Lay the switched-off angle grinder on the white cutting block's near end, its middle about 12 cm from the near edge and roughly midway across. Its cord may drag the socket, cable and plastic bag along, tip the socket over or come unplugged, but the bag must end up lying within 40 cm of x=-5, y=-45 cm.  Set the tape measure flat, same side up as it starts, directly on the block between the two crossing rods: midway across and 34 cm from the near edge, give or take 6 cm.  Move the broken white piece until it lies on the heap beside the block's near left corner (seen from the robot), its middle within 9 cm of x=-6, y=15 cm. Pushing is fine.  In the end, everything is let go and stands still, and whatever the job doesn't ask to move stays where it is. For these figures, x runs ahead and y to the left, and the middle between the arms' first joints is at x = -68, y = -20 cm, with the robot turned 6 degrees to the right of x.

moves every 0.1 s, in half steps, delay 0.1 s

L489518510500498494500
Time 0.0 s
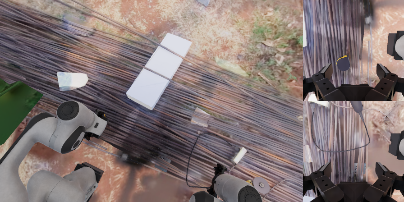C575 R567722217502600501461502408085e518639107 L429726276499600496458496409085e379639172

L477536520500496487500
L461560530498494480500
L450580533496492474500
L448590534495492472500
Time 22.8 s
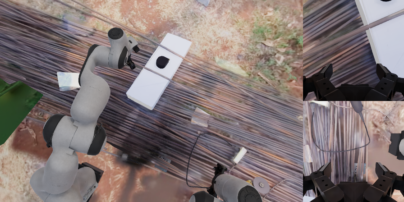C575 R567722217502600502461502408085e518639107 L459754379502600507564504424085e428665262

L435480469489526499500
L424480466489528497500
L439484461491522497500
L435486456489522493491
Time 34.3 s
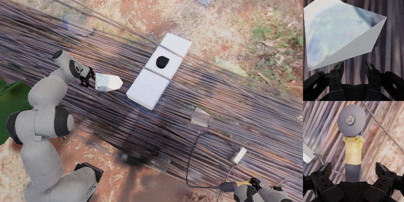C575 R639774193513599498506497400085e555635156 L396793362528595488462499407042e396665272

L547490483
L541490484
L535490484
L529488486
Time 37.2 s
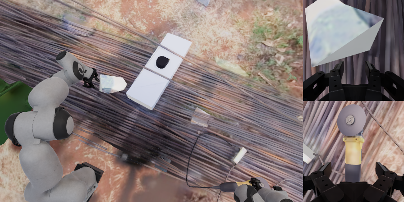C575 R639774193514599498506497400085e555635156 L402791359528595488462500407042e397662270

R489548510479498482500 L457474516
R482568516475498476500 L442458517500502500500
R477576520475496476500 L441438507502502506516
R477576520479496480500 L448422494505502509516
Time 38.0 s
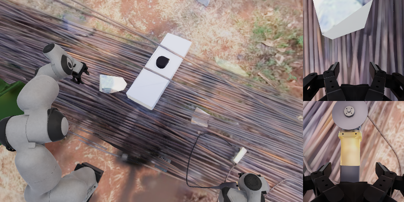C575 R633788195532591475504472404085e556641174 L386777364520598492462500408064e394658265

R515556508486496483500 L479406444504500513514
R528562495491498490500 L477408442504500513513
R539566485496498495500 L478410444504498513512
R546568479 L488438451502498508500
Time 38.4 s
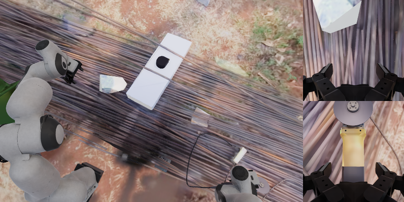C575 R633796196538587468503464407085e555648186 L381763361511599495461499408084e395650257

R546570479 L501464460
R539560483501498497495 L510488465
R532552489503498497495 L512502471
R523538499503498497491 L513506475
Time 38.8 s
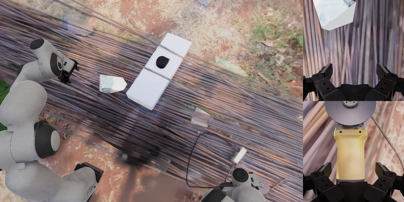C575 R638805191539586467503463407082e559657194 L378756358509600496462500408084e394646252

R518526505 L511502477
R515514508504498499492 L511498482
R512506511504498499495 L506494487
R509502510504498499495 L502492493
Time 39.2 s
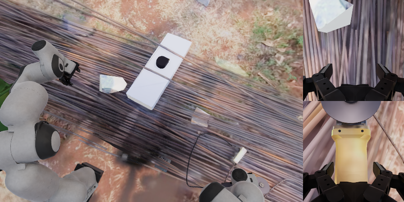C575 R640809190539586467503463407074e561661198 L380757356509599494462498408084e395645252

R508502510 L499494498
R507502508
R507502508 L499502503
R506502506 L499504504
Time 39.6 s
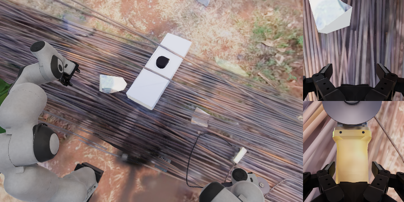C575 R640809191539586467503463407071e561662198 L380756355509599495462499408084e395644250

R505502503 L499504504
R504502501 L499504504
L499504504
L499504504
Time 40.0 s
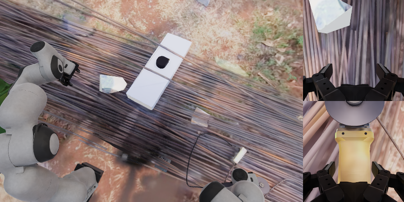C575 R641809191540586469503464407071e561662199 L380756355509600496462499407084e395644250

L501504504
L499504504
L499504504
L499504504
L501504504
L501502504
L501500504
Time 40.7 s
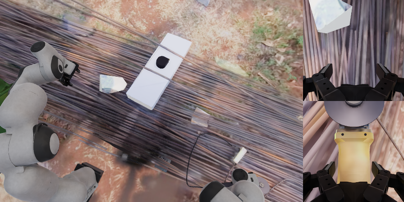C575 R641809191540586469503464407071e561662199 L380757355509600495462499407084e395644250

L501498504
R498498501500500500460 L501498504
R498498501500500500460 L501498504
R498498501500500500460 L499498504
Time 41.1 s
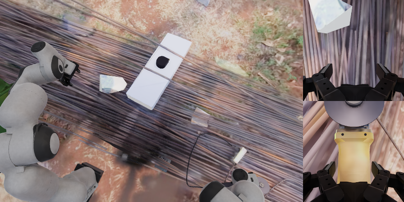C575 R641809191540586468503464407063e561662199 L380757355509600495462499408084e395644250

R498498501500500500460
R497498503501500502460
R497498503501500502460
R497498503501500502460
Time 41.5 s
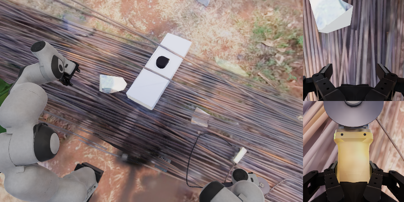C575 R641809191540586468503464407054e561662199 L380756355509600496462499408084e395644250

R497498503
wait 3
R497490503
R497482503
R497462503
R495444504
R494416506
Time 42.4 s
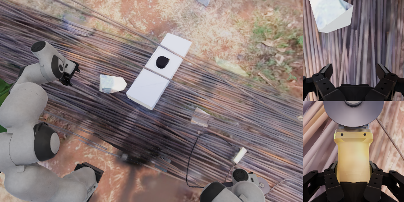C575 R641809191539586468503464407054e562661198 L380757355509600496462499408084e395645250

R495396504
R498388501
R497390497
R494402494
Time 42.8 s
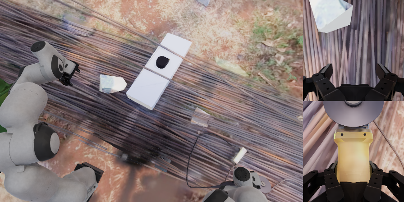C575 R640802194539586468504464407054e560655192 L380757355509600495462499408084e395645250

R493416492
R493428492
R498438492
R500442494
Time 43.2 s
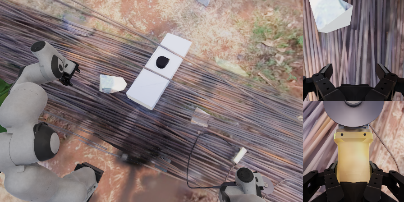C575 R638794194538587469503465406054e558648185 L380757355509600495462499408084e395645250

R503444495
R504444494
R504444494
R506448494
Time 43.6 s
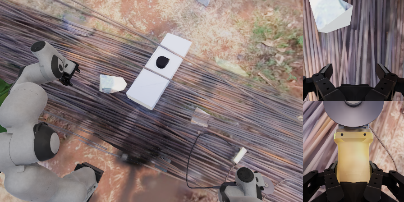C575 R637791194538587468503465407054e556646182 L380757355509600495462499408084e395645250

R508454493
R508458493
R510460492
R510462492
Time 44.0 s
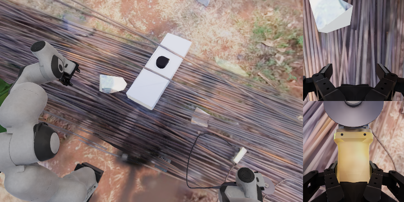C575 R637790194538587469503465406054e556644180 L380757355509600495462499408084e395645250

R510462492
R509466495
R504474499
R501486502
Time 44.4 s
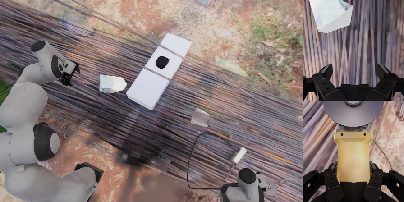C575 R638786193539586468503464407054e555643178 L380757355509600495462499408084e395645250

R499496503
hold
R503506501
R505506503
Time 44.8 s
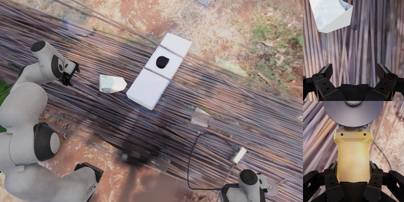C575 R637784193539587469504465406054e554641175 L380757355509600495462499408084e395645250

R507506502
R507504502
R502492514504492501490
R499478528508486506490
R489454550517474513490
R481432569526468521490
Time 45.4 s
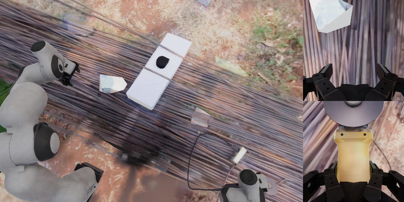C575 R637784195539587471508465407054e554641174 L380757355509600495462499408084e395645250

R470414583534464527490
R463404586537462528490
R452404585539462529490
R446410585538462527490
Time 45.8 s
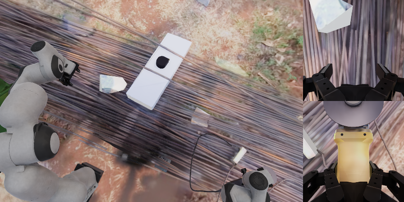C575 R635774206532594487530477407054e552636164 L380757355509600495462499408084e395645250

R439424583533464523490
R434436583527466518490
R439446577521470514490
R435454578518470509490
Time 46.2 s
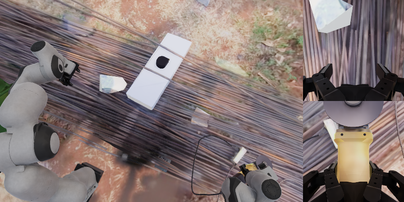C575 R628765217521598504549493413054e549633153 L380757355509600495462499408084e395645250

R434458581515472506490
R429458586513472502490
R443464571511478503490
R441466572511478503490
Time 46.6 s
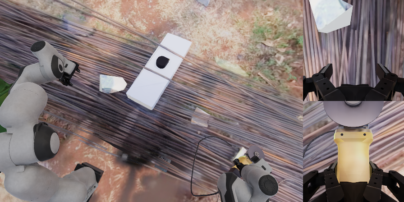C575 R619761226517598509563496422054e547632151 L380757355509600495462499408084e395645250

R440466572511478503490
R433464579511476503490
R445466569511482503490
R442464574511482503490
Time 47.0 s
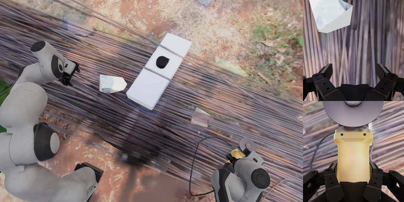C575 R610760234516598512573497431054e545632151 L380757355509600495462499408084e395645250

R441464576511480501490
R435462584511478501490
R447464574511482503490
R443464578511482503490
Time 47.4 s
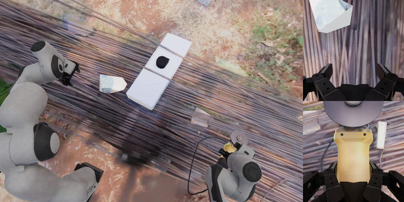C575 R602758242514598515580497440054e544632151 L380757355509600495462499408084e395645250

R442466580511480503490
R437466584511478503490
R448470574509482503490
R446472579509482501490
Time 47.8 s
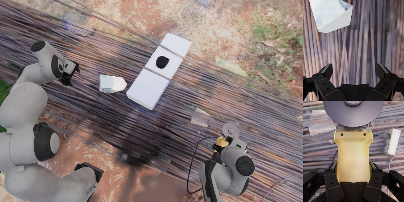C575 R593756250512598518587498451054e543632152 L380757355509600495462499408084e395645250

R443474584509480501490
R438476592509478501490
R448482580507482502490
R446484585507482502490
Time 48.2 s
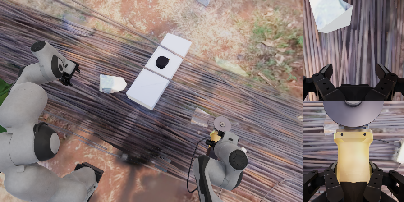C575 R584754258510597520592499462054e541632154 L380757355509600495462499408084e395645250

R443486588507480502490
R436484595507478502490
R447484583507484502490
R444486586509484501490
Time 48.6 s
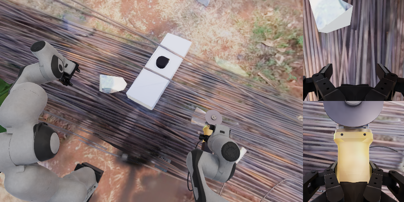C575 R576753266507597521596498473054e540633158 L380757355509600495462499408084e395645250

R441486589509482503490
R434486593508478504490
R445488583508484504490
R440488587508482504490
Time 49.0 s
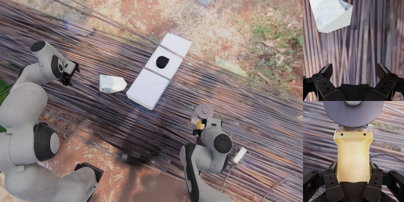C575 R568752275505597523599498485054e538634163 L380757355509600495462499408084e395645250

R437490590510480505490
R430490595511478507490
R441490583510484505490
R437492584508484506490
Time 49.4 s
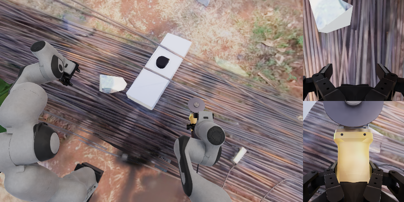C575 R559752283502597524600498497054e536635168 L380757355509600495462499408084e395645250

R434492587509482508490
R427492593509478508490
R441492583509484508490
R438494586509484508490
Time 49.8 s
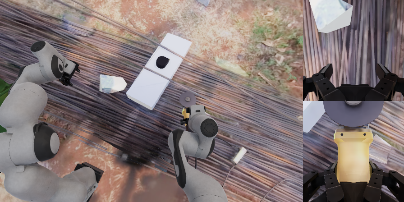C575 R551752291499597525600499510054e534638174 L380757355509600495462499408084e395645250

R434496589509482508490
R427496593509480510490
R438496581509486510490
R435498584509484510490
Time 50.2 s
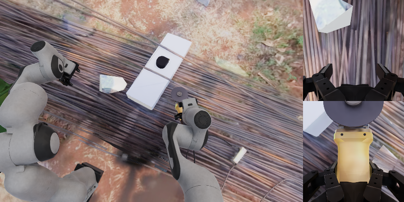C575 R542752300495596526598499521054e532640180 L380757355509600495462499408084e395645250

R434500587509482510490
R427500593509480510490
R439498583509486510490
R436500586508484512490
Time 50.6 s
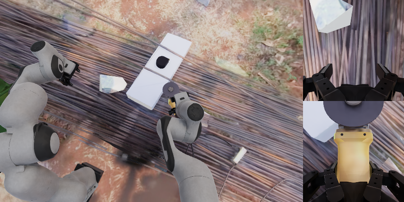C575 R534752308492596527594498533054e531644185 L380757355509600495462499408084e395645250

R434500587508482512490
R427500593508480512490
R438500581508486512490
R433500585509486514490
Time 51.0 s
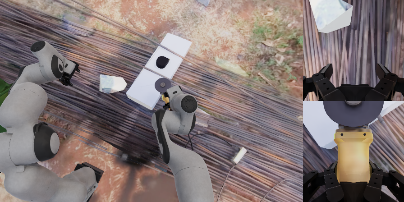C575 R525753317489596527590498544054e530648192 L380757355509600495462499408084e395645250

R430502588509482514490
R423502593509480514490
R434500583509486514490
R431502586507484515490
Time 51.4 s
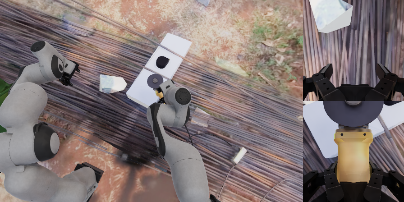C575 R517754325485595526584498554054e529654198 L380757355509600495462499408084e395645250

R430504588507482515490
R424506594507478515490
R437504584509484514490
R435516584509488514490
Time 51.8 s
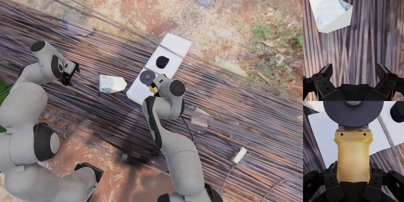C575 R508755333481595525577499564054e528661204 L380757355509600495462499408084e395645250

R435526584506488513490
R445526575506492511490
R447536574506496511490
R448546574506500511490
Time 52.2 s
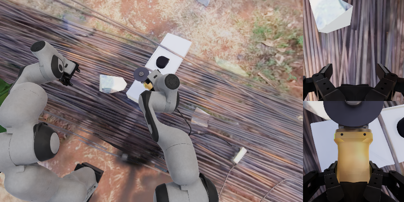C575 R501758340478595524571499570054e526670211 L380757355509600495462499408084e395645250

R447556570506502511490
R448560567506504511490
R455548557504506513490
R463540548504508513490
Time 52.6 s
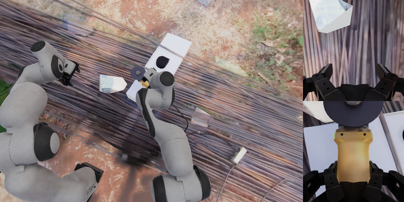C575 R496767347478595524569498572054e524681216 L380757355509599495462499408084e395645250

R472532543504510513490
R478518535504510511490
R480514530504510511490
R483516525504512511490
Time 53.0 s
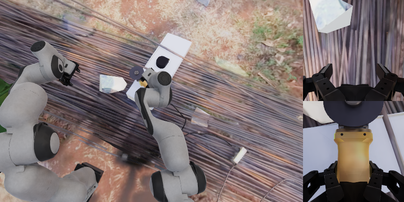C575 R494772349477594524568498573054e523689219 L380757355509599495462499408084e395645250

R482510523502512514490
R482514521502512514490
R482516521504512513490
R481518519504512513490
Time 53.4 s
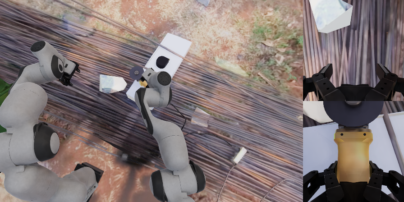C575 R494774350478594524568498573054e523691219 L380757355509599495462499408084e395645250

R481524519504512513490
R481530519504512513490
R481536519504512513490
R481536519504512513490
R481536519504512513490
R481536519504512513490
R481536519504512513490
R481536519504512513490
R481536519504512513490
R481536519504512513490
R481536519504512513490
R481518519504512513490
R481502519504512513490
R481502519504512513531
R481502519504512513531
R481502519504512513531
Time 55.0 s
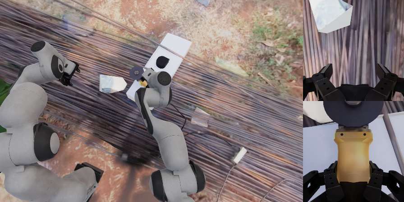C575 R494774350478594524568497573057e523691219 L380757355509599495462499408084e395644250

R483508514502512512524
R489536497495508510512
R499554490494504506500
R505554490494502502500
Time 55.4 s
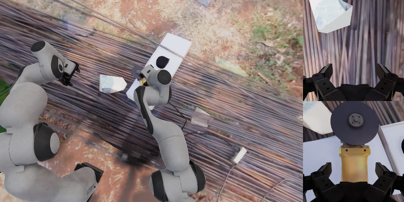C575 R491768353474592528571498570085e523691219 L380757355509599495462499408084e395644250

R504540494
R501518497
R498498501
R496486501
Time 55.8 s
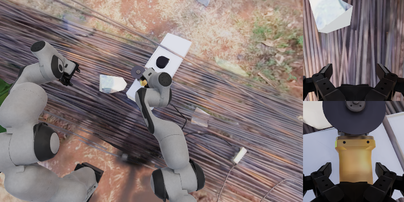C575 R492776352474593526572501569085e524694220 L380757355509599495462499408084e395644250

R496484501
R506466492
R513448483
R527416466
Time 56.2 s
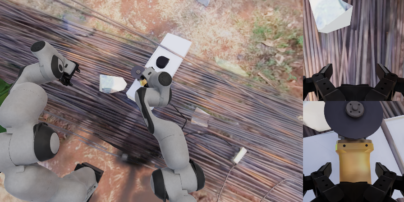C575 R492773353474592528572500569085e524692220 L380757355509599495462499408084e395644250

R541392446
R562392414489506497500
R577402388481512494500
R581436375479516492500
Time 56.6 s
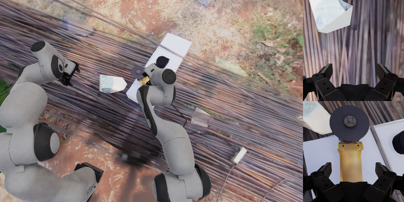C575 R497758351475592529573499568085e526681216 L380757355509599495462499408084e395644250

R578464373478518490500
R578486378477520489500
R559502405482514489500
R559502411484514489500
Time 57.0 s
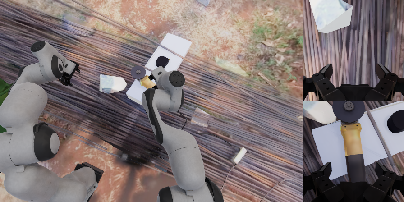C575 R506749338479595524579502562085e529664207 L380757355509599495462499408084e395644250

R564498412484516489500
R572494405481520487500
R560492419486514488500
R563488416486514490500
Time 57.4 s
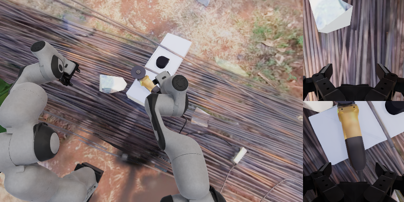C575 R513748329484597519583503556085e530658202 L380757355509599495462499408084e395644250

R566486413484516489500
R574486404482520489500
R560490421486516490500
R562488419486516490500
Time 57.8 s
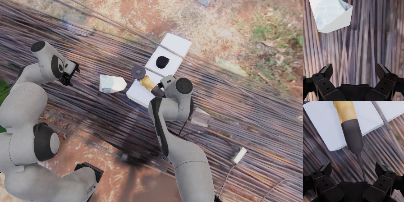C575 R521745320489598514587503549085e531652196 L380757355509599495462499408084e395644250

R564488412486516490500
R567488409484518489500
R556488421487514492500
R552488426487512492500
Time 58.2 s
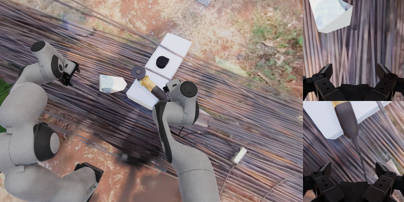C575 R528743311493599509590503543085e532648191 L380757355509599495462499408084e395644250

R548490434489512493500
R545494437489512493500
R540496443491510492500
R536498448492508494500
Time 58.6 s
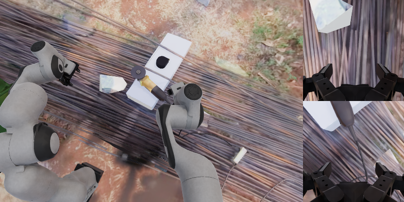C575 R533741305496600505592502538085e533645187 L380757355509599495462499408084e395644250

R531498454492508494500
R530498457492508494500
R531498458494506494500
R529498459494506496500
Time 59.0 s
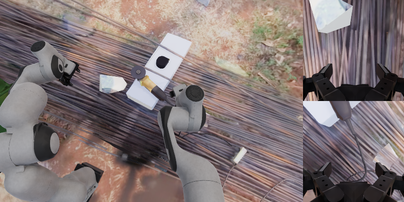C575 R535741302497600503594502535085e533643185 L380757355509599495462499408084e395644250

R529498459494506496500
R525498462494506496500
R523500467494504496500
R518500471495504497500
